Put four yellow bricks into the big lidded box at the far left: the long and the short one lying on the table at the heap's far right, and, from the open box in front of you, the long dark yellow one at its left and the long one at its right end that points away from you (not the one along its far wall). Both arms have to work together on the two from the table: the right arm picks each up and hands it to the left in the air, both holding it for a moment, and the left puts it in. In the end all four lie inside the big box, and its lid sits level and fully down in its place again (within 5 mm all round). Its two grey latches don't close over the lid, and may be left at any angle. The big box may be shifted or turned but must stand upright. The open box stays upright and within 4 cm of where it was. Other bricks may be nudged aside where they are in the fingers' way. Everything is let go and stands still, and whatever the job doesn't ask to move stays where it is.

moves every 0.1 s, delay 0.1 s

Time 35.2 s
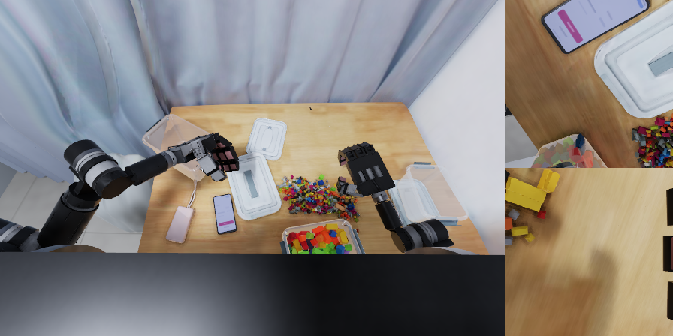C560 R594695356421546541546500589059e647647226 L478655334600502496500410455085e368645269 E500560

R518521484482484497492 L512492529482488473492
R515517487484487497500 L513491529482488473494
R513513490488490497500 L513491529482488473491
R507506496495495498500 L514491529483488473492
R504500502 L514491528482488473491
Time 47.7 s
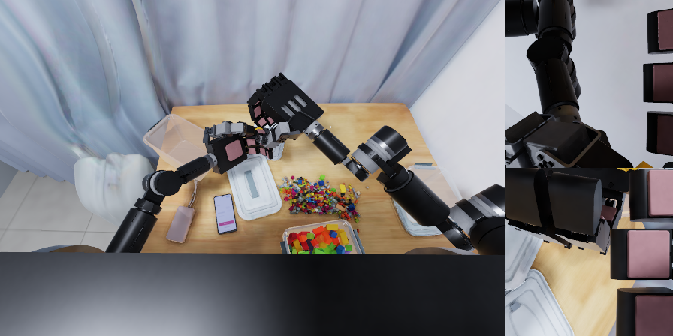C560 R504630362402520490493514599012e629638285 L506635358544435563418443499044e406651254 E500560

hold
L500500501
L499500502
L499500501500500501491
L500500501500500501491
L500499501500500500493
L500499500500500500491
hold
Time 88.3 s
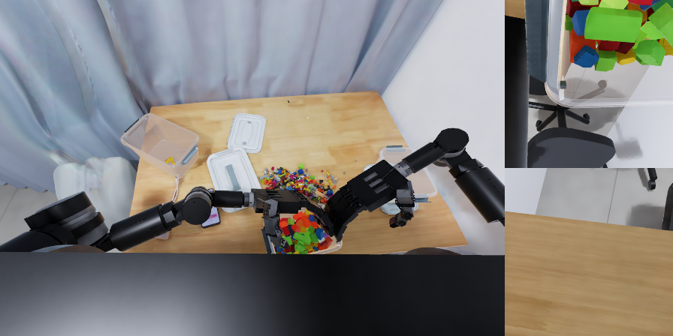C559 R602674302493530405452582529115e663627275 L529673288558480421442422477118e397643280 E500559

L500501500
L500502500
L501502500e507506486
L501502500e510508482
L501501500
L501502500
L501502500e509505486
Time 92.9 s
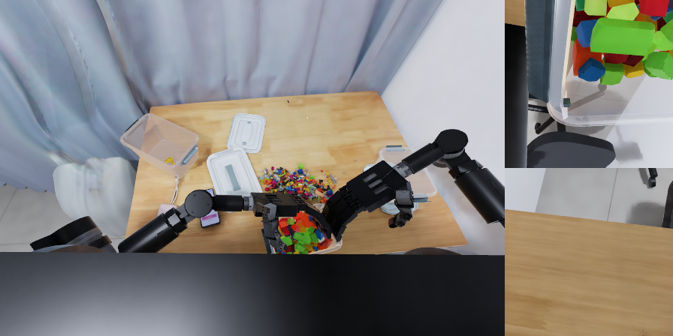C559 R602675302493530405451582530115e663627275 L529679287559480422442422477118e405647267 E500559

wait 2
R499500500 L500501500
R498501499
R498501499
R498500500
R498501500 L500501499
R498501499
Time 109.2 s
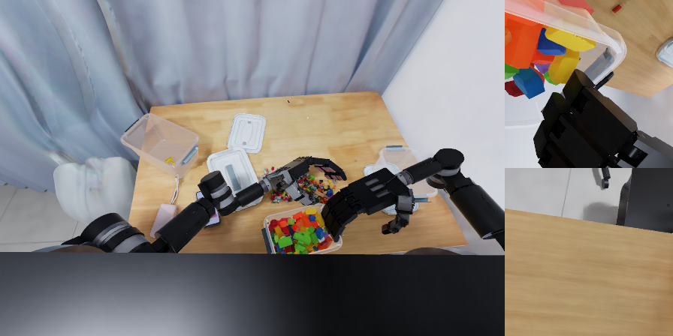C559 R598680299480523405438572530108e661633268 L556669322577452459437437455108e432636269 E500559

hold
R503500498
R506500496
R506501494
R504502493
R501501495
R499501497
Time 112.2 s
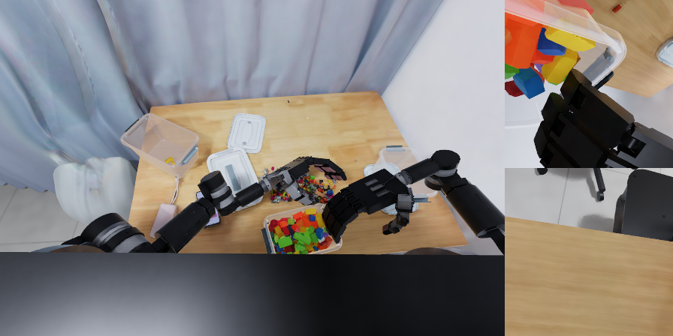C559 R599682299479516404437573526108e658633270 L556669322577452459437437455108e432636269 E500559

R500501502
R499500502499500501500
R499500502
R500502501
R500502500
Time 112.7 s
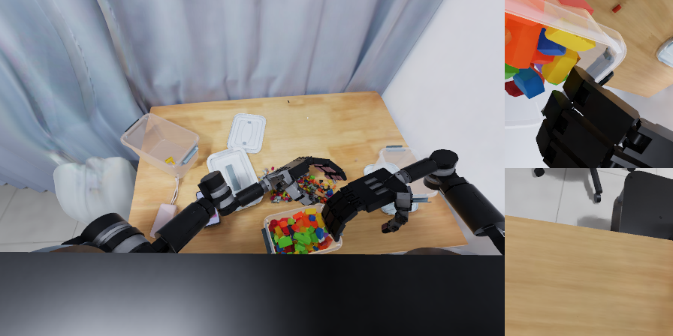C559 R599682300478515403437573525108e657633271 L556669322577452459437437455108e432636269 E500559

R500502500
R500502500
hold
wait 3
L489499497
L478498494501502500500
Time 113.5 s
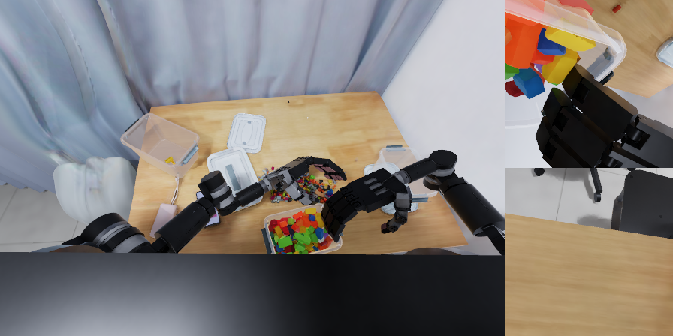C559 R599683300478515403437573525108e657633271 L555669322577451459436437455108e430637268 E500559

L469499489502503501500
L463497488502503502500
L463499480502506502500
L465499475502507503500
L470500472502508503500e452509504
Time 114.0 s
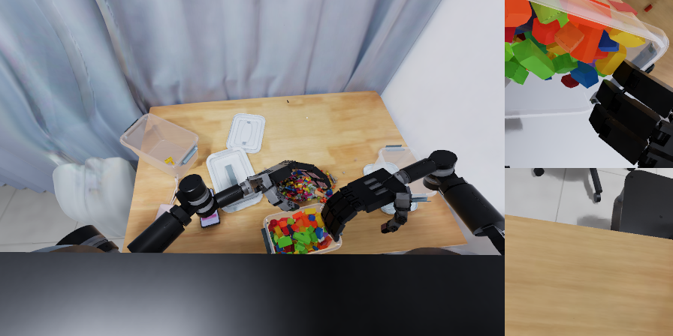C559 R599683300479515403437573525108e657633272 L537666315574453452434437459108e410647263 E500559

L476502467502509503500e459505507
L487504467501509504500
L497507466502509504500
L502508469502508503500
L504509472501508503500
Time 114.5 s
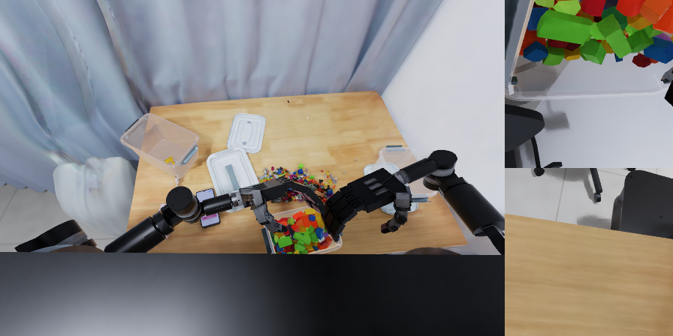C559 R599683300479515403437573525108e657633271 L529668297568459439432434469108e395649265 E500560

L506511480501507502500
L507513488501505502500e516500495
L507510492499504501500e516500494
L506509494499503500500
L503504498
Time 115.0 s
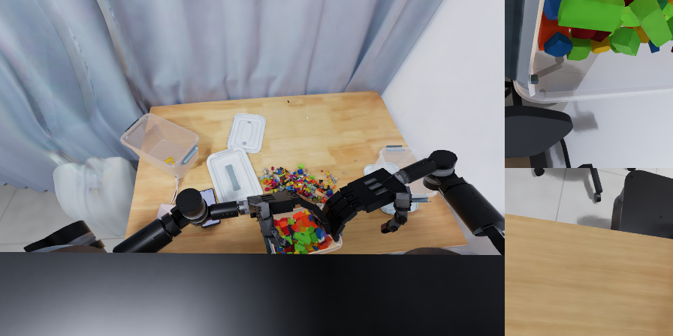C559 R599683300479515403437573525108e657633271 L532674288562462431431432476108e400649264 E500559

hold
hold
hold
L500501500
L500502500
L500503500
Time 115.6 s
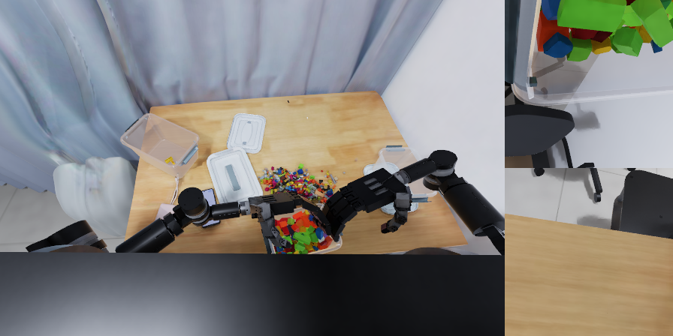C559 R599683300479515403437573525108e657633271 L532675288562462431431431476108e401649264 E500559

L500503499
L500502499
L500502500
L500502500
L499502500
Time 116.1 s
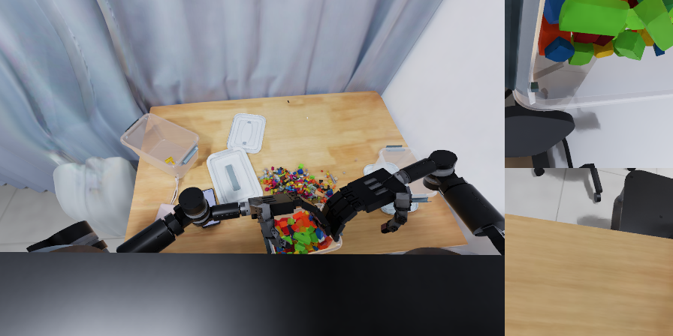C559 R599683300479515403437573525108e657633271 L532676288562462431431431476108e402649264 E500559

L499503500
L500503500
hold
L500502500
L500503500
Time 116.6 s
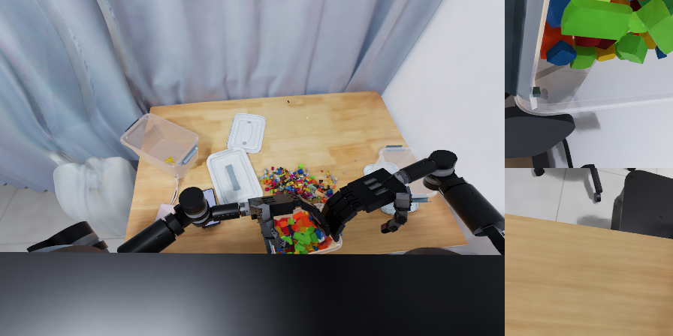C559 R599683300479515403437573525108e657633271 L532677288562462431431431476108e402649264 E500559

R500501500 L500502500
L500502499
L500503499
L500502500
L500501500
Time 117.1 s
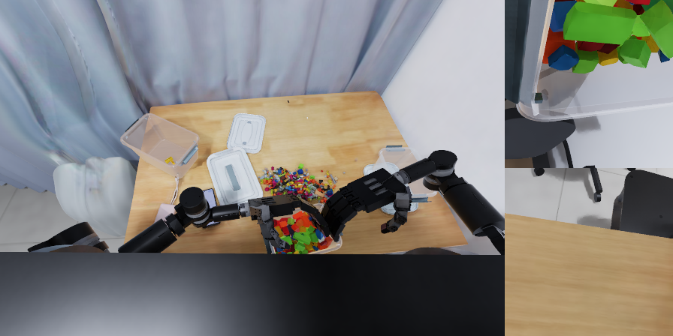C559 R599683300479515403437573525108e657633272 L532679288562462431431431476108e403649263 E500559

L500502500
L500503500
R499501500 L500502500
L500502500
L500502500
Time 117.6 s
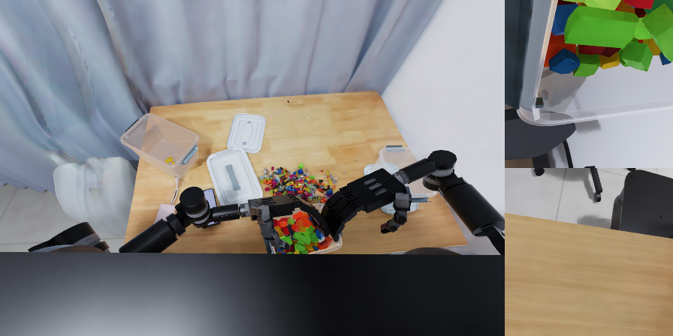C559 R599683300479515403436573525108e657633272 L532680288562462431431431476108e403649263 E500559

L500502500
L500503499
R500501500 L500503499
hold
hold
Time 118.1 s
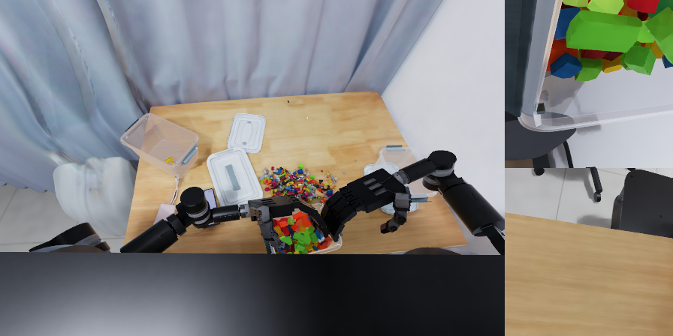C559 R599683300479515403436573525108e657634271 L532681288562462431431431477108e404649263 E500559

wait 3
R501501499500501502500 L500499500
R501502498499502503500 L501498501
R501502498499502503500
R500503499 L501500501
R500503499499501502500 L502500500
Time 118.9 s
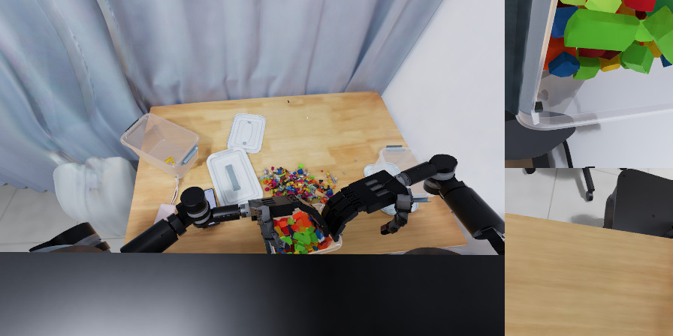C559 R599684299476513404434571526108e657634270 L532681288562462431431431477108e404649263 E500559

R501502499499501503500 L502500500
hold
hold
hold
hold
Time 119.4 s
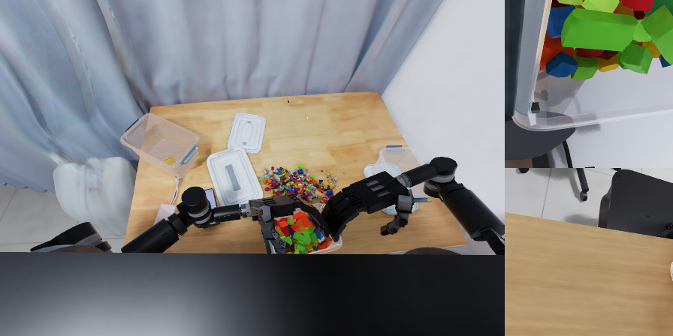C559 R599685299475512404433569526108e656635270 L533681288562462431431431477108e405649263 E500559

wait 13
R500500500500500500507 L500500500500500500507
R500500500500500500507 L500500500500500500507
hold
hold
hold
hold
hold
hold
hold
hold
hold
hold
hold
hold
R499498500 L500498500
R499496500 L500496500
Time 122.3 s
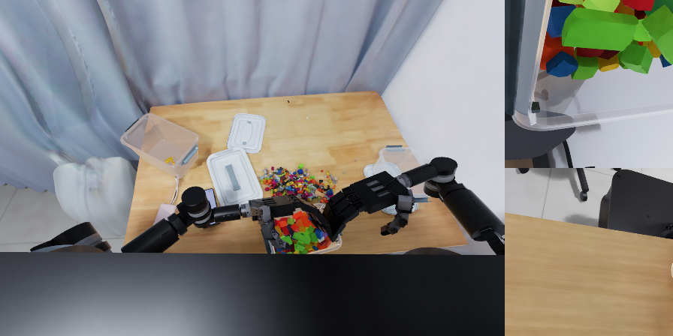C559 R599685299475512404433569526113e656635270 L533681288562461431431431477114e405649263 E500559

R500495500 L500495500
R500494500 L500494500
R500493500 L500493500
R500493500 L500493501
R500494500 L500495501
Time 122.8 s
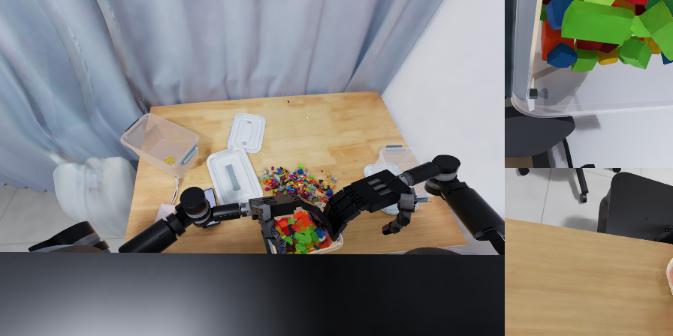C559 R599682299475512404433569526113e657634269 L533677288562461431431431477114e403649264 E500560

R500495500 L500496500
R500498500 L500497500
hold
hold
hold
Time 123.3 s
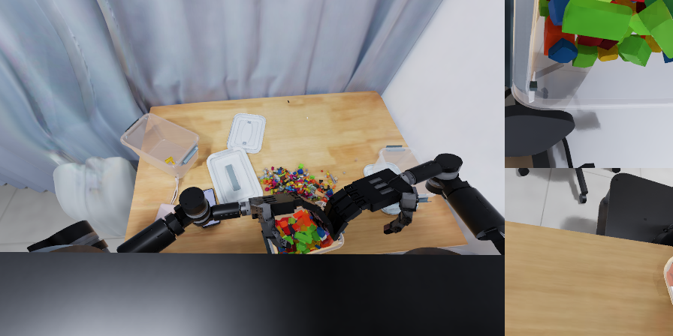C559 R599680299475512404433569526114e658634269 L533676288562462431431431477114e402649264 E500559

R500501500 L500502500
R500503500 L500503500
R499504500 L500504500
R499505500 L501505500
R500505500 L501504500
R500505500 L500504500
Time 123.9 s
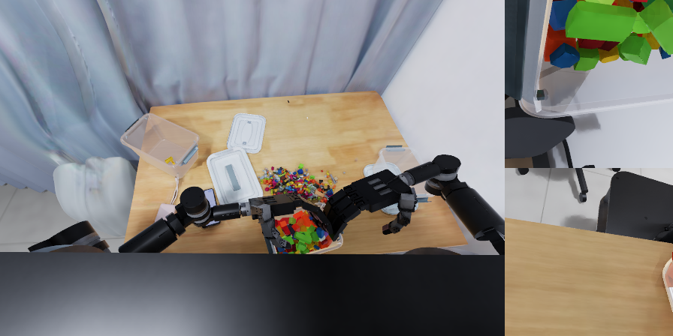C559 R599682299474512404433569527114e657634269 L533678288562462431431431477114e403649264 E500560

R500505500 L500505501
R500505500 L500505501
R500504500 L501504500
R500503500 L501503500
hold
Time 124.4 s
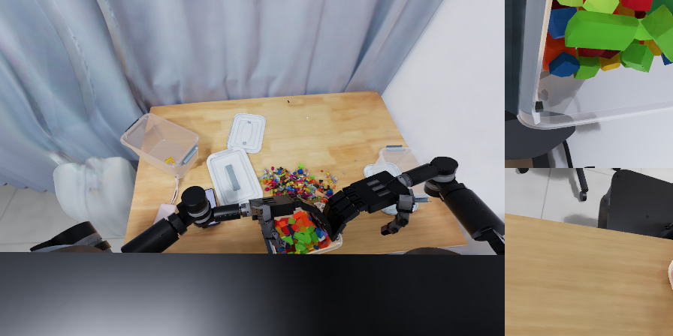C559 R599684299474512404433569527114e656635270 L533680288562462431431431477114e405648264 E500560

hold
hold
hold
R500500500500500500494 L500500500500500500494
R500500500500500500494 L500500500500500500494
hold
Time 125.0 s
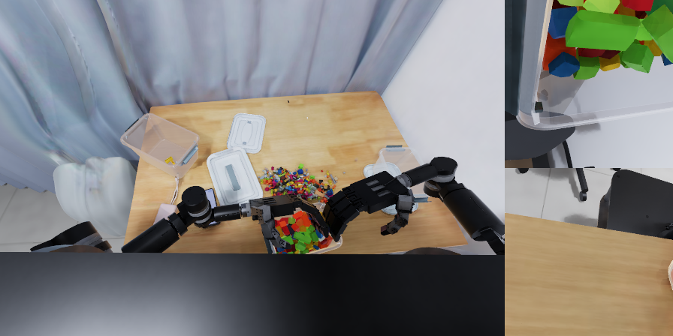C559 R599685299474512404433569526108e656635270 L533680288562461431431431477108e405648264 E500560

hold
hold
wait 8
R499498502498499498500
R499495503497499496500
R500494503497499496500 L499501500501500500500
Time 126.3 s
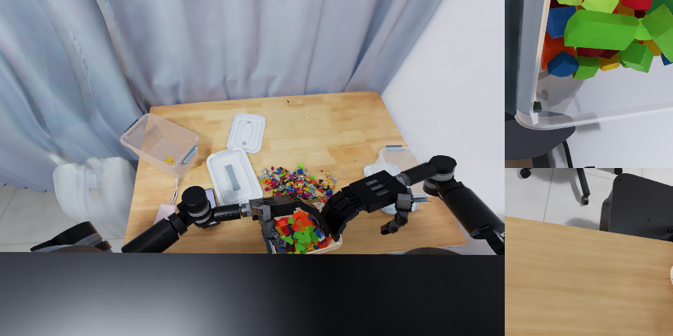C559 R599684300475510404434571524108e655634272 L533680288562461431431431477108e405648264 E500560

R500494503497499497500
R499495504495499497500
R499495505493499497500
R498495505492500498500
R498495505492500498500
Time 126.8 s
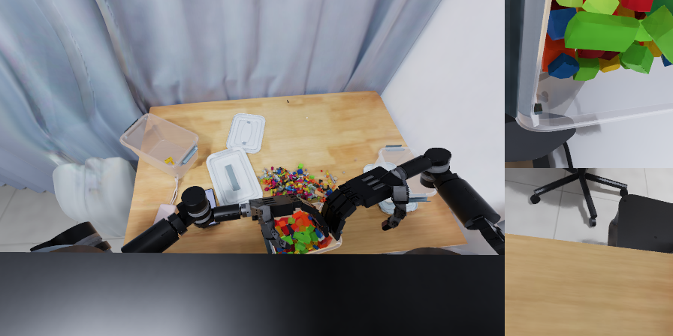C559 R599681301477501403438577515108e652633277 L533681288562462431431432476108e405648264 E500559

R498496505492500498500
R498496505492500499500 L500500501
R499499502496501500500
R499502500499502502500
R500503498
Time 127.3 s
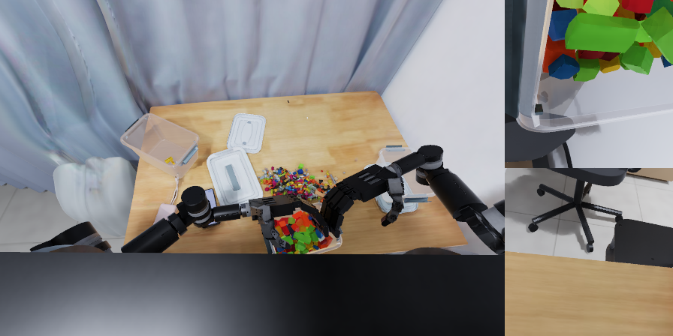C559 R598679303476490403440579507108e647632284 L533681288562462431431432476108e405648264 E500559

R500503498499501502500
hold
hold
hold
hold
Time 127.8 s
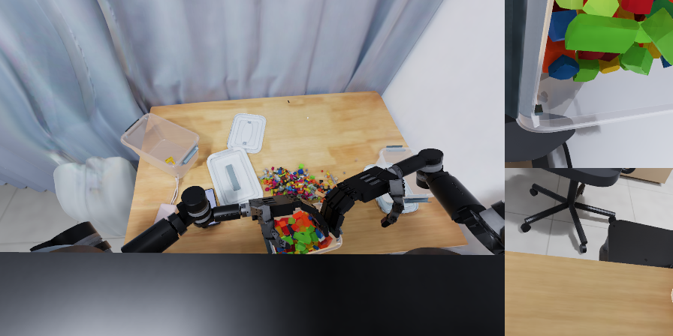C559 R598680303475489404438578507108e646632283 L533681288562462431431432476108e405648264 E500559

R500500500500500500507 L501500500500501500507
R500500500500500500507 L501500500500501500507
hold
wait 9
R500498500 L500498500
R500495500 L500496500
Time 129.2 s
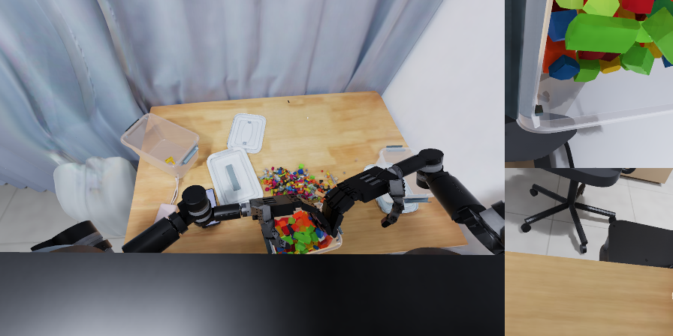C559 R599680303475488404438578507113e646632283 L533681288561462430431431477113e405648264 E500559

R500494500 L500494500
R500493500 L500493500
R500494500 L500494500
R500495500 L500495500
R499497500 L500497500
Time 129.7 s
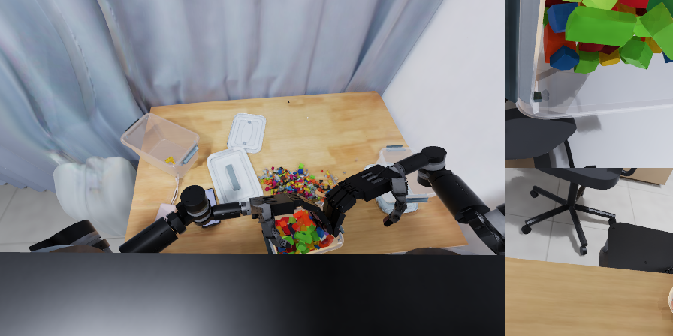C559 R599677302475488404438578507113e648632282 L533678288561462430431431477113e403648265 E500559

hold
hold
hold
R500503501 L500502500
R500505500 L500505500
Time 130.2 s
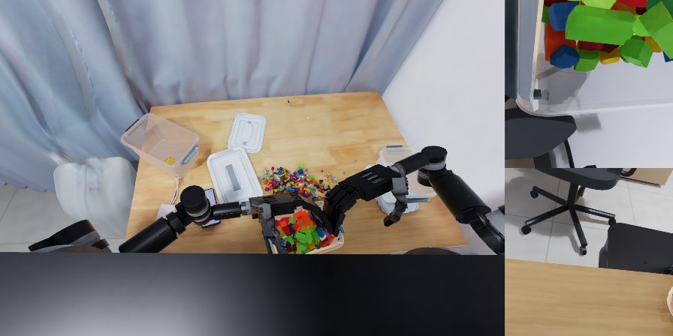C559 R599677303475488404438578507114e648632282 L533677288561462430431431477113e403648265 E500559

R500505500 L501505500
R500505500 L501505500
R499504500 L500504500
R499504500 L500504500
R499501500501500499500 L501502500
